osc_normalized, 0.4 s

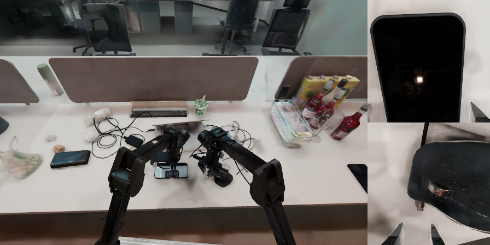R 348 -42 39, -20 8 -98, -43 -90 2, 24. L 373 128 31, -4 9 -100, 100 9 -3, 88. Camera -52 51 815, 69 4 -73, 7 -100 1

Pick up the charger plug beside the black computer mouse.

[0.003, -0.003, -0.053, 0.000, 0.000, 0.000, 0.46, -0.003, 0.001, -0.062, 0.000, 0.000, 0.000, -1.00]
